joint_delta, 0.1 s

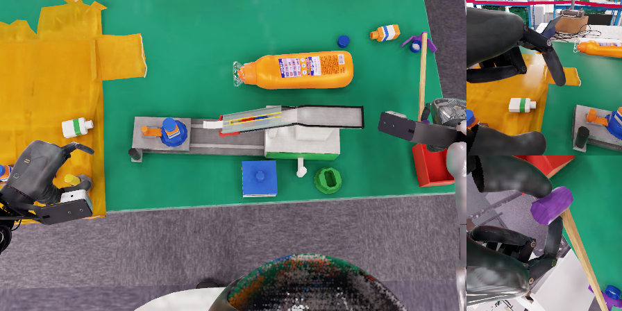R joints -18 -30 6 -82 53 44 11, 437 -431 80, 4 -2 -100, 98 -21 4, 20, tips 27 128 107, 34 123 150, 23 95 76, -2 102 77, -25 106 74. L joints 12 53 -10 -109 -19 -3 -11, 326 301 182, 22 -57 -79, -93 12 -34, 52, tips 49 -116 124, 49 -143 150, 20 -97 66, 0 -104 68, -17 -108 66. Camera 145 9 985, 24 0 -97, -1 -100 0

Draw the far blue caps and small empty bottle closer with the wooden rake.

R587503465398482519536494t500500500 L500500500500500500500499t500500500i500500500
